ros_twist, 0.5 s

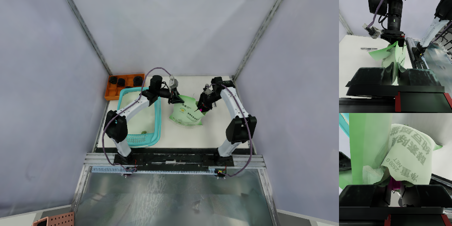R 276 -159 219, 0 63 -78, -18 -77 -62, 20. L 314 -62 278, -11 -98 -14, -98 9 17, 10. Camera -162 -7 970, 49 3 -87, 2 -100 -3

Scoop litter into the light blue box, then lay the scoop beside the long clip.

right_twist: {linear: {x: -0.014, y: -0.054, z: 0.006}, angular: {x: 0.26, y: -0.05, z: -0.01}}
right_gripper: {position: 0.000}
left_twist: {linear: {x: -0.015, y: -0.067, z: 0.026}, angular: {x: 0.24, y: -0.05, z: 0.00}}
left_gripper: {position: 0.000}
